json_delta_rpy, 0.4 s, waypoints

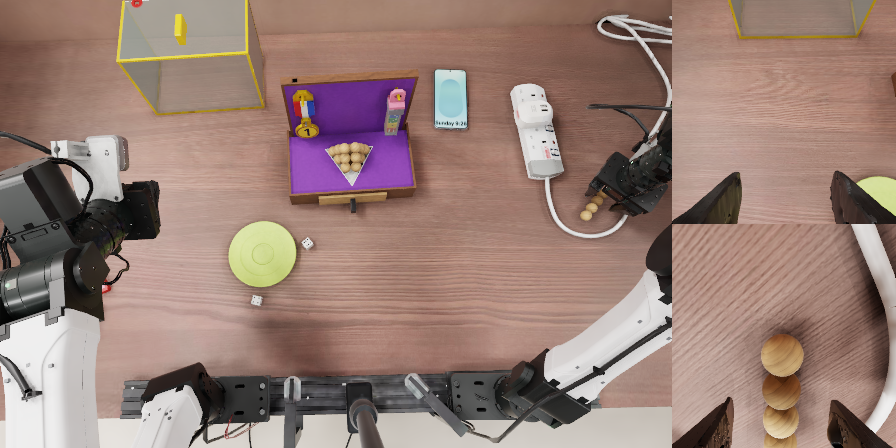R 345 -471 31, 1 0 -100, -68 -74 -1, 43. L 295 314 228, 70 2 -72, 4 -100 0, 44. Camera 63 33 785, 30 0 -95, -1 -100 -1

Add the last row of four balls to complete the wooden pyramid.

{"right": {"position": {"x": -3.1, "y": 1.0, "z": -12.6}, "rotation": {"roll": 0.3, "pitch": 0.9, "yaw": 0.0}, "grip": 0.43}, "left": {"position": {"x": -0.1, "y": 0.1, "z": 0.0}, "rotation": {"roll": 0.0, "pitch": 0.0, "yaw": -0.1}, "grip": 0.46}}
